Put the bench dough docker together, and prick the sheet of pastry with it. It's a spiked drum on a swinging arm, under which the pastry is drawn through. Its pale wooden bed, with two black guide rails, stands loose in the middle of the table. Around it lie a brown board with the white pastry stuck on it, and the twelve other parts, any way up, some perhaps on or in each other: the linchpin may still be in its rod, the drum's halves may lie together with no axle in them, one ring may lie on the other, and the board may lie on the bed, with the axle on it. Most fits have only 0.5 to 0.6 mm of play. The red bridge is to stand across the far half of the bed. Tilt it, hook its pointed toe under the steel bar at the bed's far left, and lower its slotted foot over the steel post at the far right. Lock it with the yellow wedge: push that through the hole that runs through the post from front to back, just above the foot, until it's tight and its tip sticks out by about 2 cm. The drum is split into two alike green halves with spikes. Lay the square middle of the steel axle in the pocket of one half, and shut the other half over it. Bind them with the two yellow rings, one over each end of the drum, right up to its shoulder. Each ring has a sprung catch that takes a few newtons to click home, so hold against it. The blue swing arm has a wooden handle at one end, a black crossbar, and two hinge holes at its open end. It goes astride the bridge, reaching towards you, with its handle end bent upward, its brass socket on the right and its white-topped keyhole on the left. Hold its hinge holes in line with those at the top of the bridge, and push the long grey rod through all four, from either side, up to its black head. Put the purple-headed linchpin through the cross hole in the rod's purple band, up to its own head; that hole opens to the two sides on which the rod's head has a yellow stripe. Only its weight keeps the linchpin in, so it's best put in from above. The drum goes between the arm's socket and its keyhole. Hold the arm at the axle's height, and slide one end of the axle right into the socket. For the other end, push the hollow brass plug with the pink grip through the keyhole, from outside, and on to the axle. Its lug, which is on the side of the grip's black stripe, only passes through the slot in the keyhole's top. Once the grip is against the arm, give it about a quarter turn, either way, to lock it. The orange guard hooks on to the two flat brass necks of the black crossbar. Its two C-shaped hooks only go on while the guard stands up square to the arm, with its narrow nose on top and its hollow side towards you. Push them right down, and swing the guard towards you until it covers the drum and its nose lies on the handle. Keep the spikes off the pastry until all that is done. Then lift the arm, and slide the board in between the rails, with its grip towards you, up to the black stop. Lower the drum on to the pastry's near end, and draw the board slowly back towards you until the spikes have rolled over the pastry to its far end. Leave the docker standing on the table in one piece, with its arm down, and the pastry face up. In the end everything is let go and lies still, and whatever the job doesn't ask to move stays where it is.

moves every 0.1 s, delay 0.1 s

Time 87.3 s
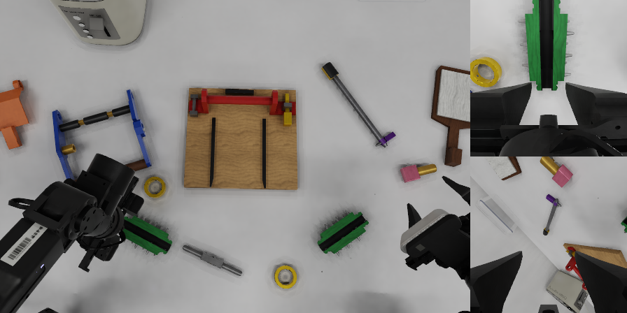C576 R580649274492566575438555445065 L448682264502600499454500411045

L501503502
L501501502
hold
hold
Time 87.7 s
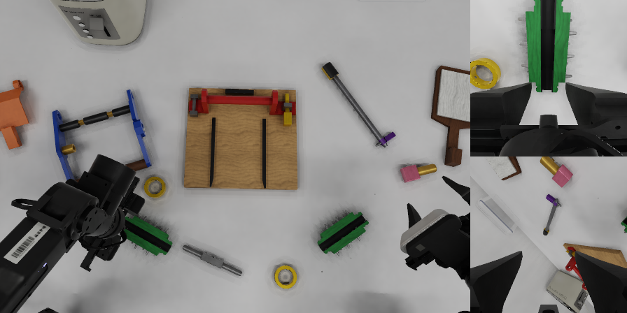C576 R580649274492566575438555445065 L448683265502600499454501411045

hold
hold
hold
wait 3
L500500500500500499460
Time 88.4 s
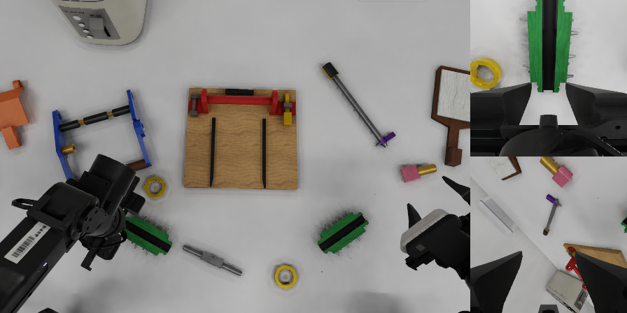C576 R580649274492566575438555445065 L448683265502600500454501411045

L500500500500500499460
L500500500500500500464
L500499500500500500464
L500499500500500500464
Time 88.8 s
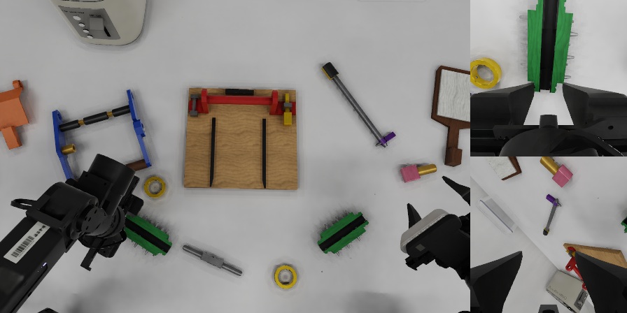C576 R580649274492566575438555445065 L448683265503600500454501411036

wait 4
L500500500500500500514
L500500500500500500510
L500500500500500500507
hold
hold
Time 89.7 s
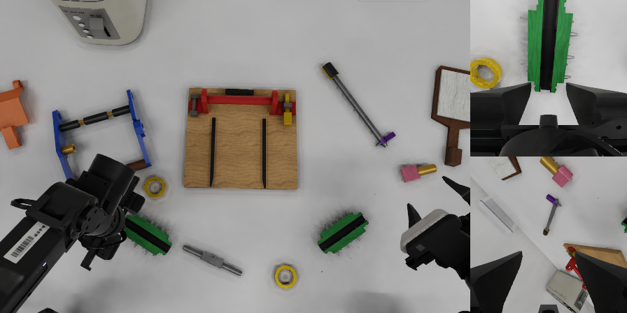C576 R580649274492566575438555445065 L448683265503600500454501411046

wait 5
R499502500498498498480 L500496500
R497504500496497497480 L500491500
R495508499493493494490 L500482500
R492512499490489491500 L500477499
